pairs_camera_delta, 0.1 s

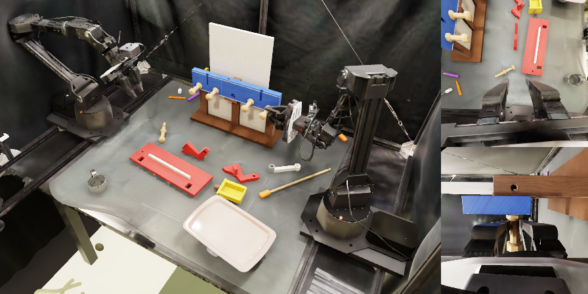R 157 -121 1165, -74 -46 49, 0 73 69, 12. L -279 -184 1157, 53 76 38, -39 62 -69, 33. Camera 855, 0 -74 -68

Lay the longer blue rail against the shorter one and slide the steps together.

R: position x=+9 y=-6 z=+8 rotation rx=+0.0 ry=+1.1 rz=+1.1 grip=-12 | L: position x=+0 y=+0 z=+0 rotation rx=+0.0 ry=+0.0 rz=+0.1 grip=+1
